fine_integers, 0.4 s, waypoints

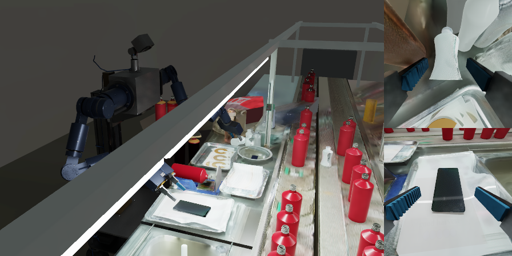R 433 -436 74, 83 -5 -56, -7 -100 -2, 89. L 523 355 61, 27 52 -81, 89 -46 0, 63. Camera 950 -1677 881, -32 88 -34, 94 34 0
43284,-43578,7396,27551,-1120,14663,8912,52252,35547,6140,-23222,-14135,-7539,6311

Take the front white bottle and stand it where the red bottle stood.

43294,-43565,7407,27551,-1121,14668,8871,53075,37141,3700,-23375,-14028,-7567,6393
